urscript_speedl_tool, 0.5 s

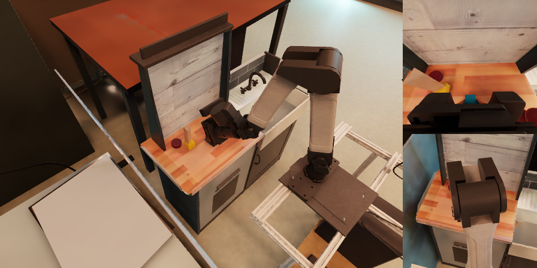R 35 720 583, -52 64 57, 75 1 67, 25. Camera 735, 0 76 65, 100 0 0

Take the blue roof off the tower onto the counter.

speedl(in_tool([0.000, 0.000, 0.000, 0.00, 0.00, 0.00]), a=5)
rq_move(255)
